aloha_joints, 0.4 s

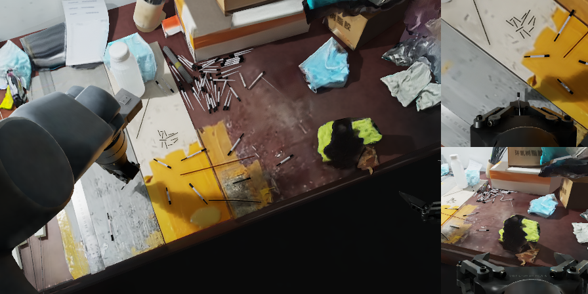R joints -117 71 69 135 26 -30 -31, 300 -328 140, 78 23 -59, 27 -96 -2, 103. L joints 130 80 -45 -75 -111 31 23, 537 193 30, 0 0 -100, -80 -60 0, 3. Camera 162 125 944, 38 -15 -92, -36 -93 0
[2.260, 1.398, -0.788, -1.316, -1.944, 0.550, 0.401, 0.03, -2.037, 1.237, 1.205, 2.354, 0.448, -0.517, -0.536, 1.00]

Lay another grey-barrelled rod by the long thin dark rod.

[2.218, 1.440, -0.799, -1.393, -1.386, 0.252, 0.595, 0.00, -2.037, 1.237, 1.205, 2.354, 0.448, -0.517, -0.536, 1.00]
